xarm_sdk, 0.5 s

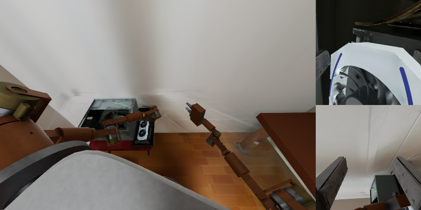R 705 41 277, 64 76 -10, -4 -10 -99, 44. L 573 393 42, -3 42 -91, 47 -80 -38, 78. Base. Head 23 49. Camera 114 22 919, 60 28 -75, 38 -92 -4
right.set_servo_cartesian([704.5, 40.6, 277.0, -95.7, -2.1, -40.0])
right.set_gripper_position(449)
left.set_servo_cartesian([573.3, 393.4, 42.3, -157.1, -10.0, 26.1])
left.set_gripper_position(789)
base.move(0.0, 0.0, 0.0)
head.move(22.8, 48.8)

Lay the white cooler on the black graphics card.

right.set_servo_cartesian([704.6, 40.5, 277.0, -95.7, -2.2, -39.9])
right.set_gripper_position(445)
left.set_servo_cartesian([573.9, 395.1, 35.6, -157.2, -10.5, 26.2])
left.set_gripper_position(371)
head.move(22.8, 48.7)
